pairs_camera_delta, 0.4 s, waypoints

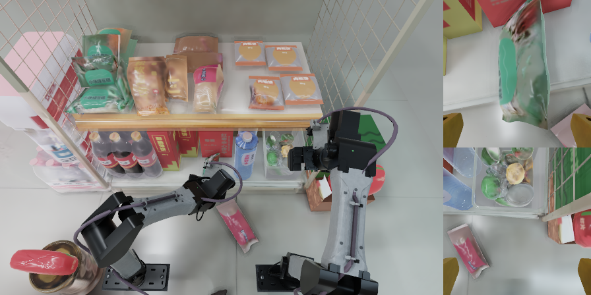R 261 37 724, 0 9 100, 100 -2 0, 93. L -52 130 928, -4 -15 99, 97 24 7, 84. Camera 1048, -1 -55 -83

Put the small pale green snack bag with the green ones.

R: position x=+0 y=+0 z=+0 rotation rx=+0.0 ry=+0.0 rz=+0.0 grip=+1 | L: position x=+6 y=-8 z=+65 rotation rx=+0.0 ry=+0.3 rz=+0.2 grip=-1
